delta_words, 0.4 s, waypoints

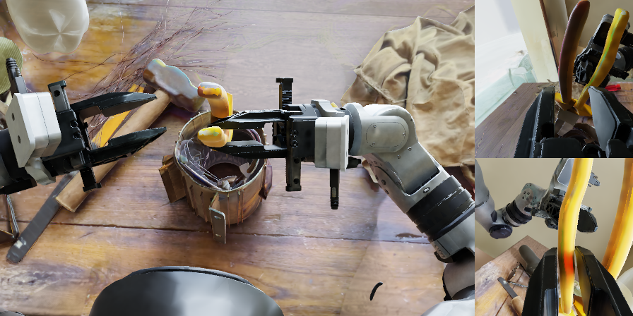R -17 481 229, -97 -21 -14, 0 -54 84, 14. L -81 455 237, 95 -1 30, 29 25 -92, 26. Camera 754, 0 92 39, 100 0 0

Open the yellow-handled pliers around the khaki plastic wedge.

R right 0 tipaway 0 close 14 L right 23 up 12 away 4 tipaway 6 cw 5 tipright 1 close 1
